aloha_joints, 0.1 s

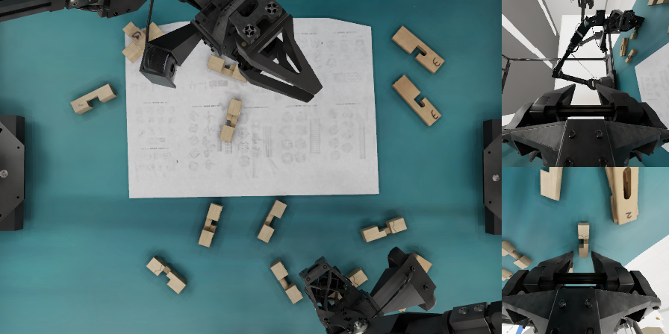R joints 29 21 20 0 49 174, -196 -128 19, 0 0 -100, -81 -59 1, 39. L joints 33 28 5 -97 81 -146, 98 -53 234, -71 -71 1, 0 -1 -100, 47. Camera -4 6 698, 2 0 -100, 1 -100 0
[0.575, 0.497, 0.084, -1.693, 1.406, -2.551, 0.74, 0.506, 0.360, 0.351, 0.002, 0.855, 3.034, 0.62]

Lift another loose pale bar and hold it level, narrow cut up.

[0.575, 0.497, 0.084, -1.693, 1.406, -2.551, 0.75, 0.507, 0.368, 0.354, 0.002, 0.853, 3.037, 0.62]
